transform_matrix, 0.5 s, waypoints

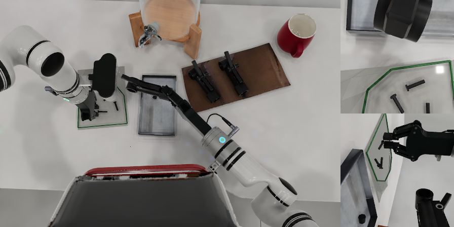R 361 -15 118, 75 65 -11, 0 16 99, 30. L 354 188 19, 0 -5 -100, -100 1 0, 14. Camera 105 -15 796, 29 0 -96, -1 -100 0
right matrix: -0.661 0.004 0.750 0.361 0.741 0.157 0.653 -0.015 -0.115 0.988 -0.106 0.118; gripper: 0.030
left matrix: -0.010 -1.000 0.002 0.354 -0.999 0.010 -0.046 0.188 0.046 -0.002 -0.999 0.019; gripper: 0.014

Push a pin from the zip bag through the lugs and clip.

right matrix: -0.661 0.003 0.750 0.361 0.741 0.157 0.653 -0.014 -0.116 0.988 -0.106 0.119; gripper: 0.000
left matrix: -0.011 -1.000 0.003 0.354 -0.999 0.011 -0.046 0.187 0.046 -0.003 -0.999 0.014; gripper: 0.000
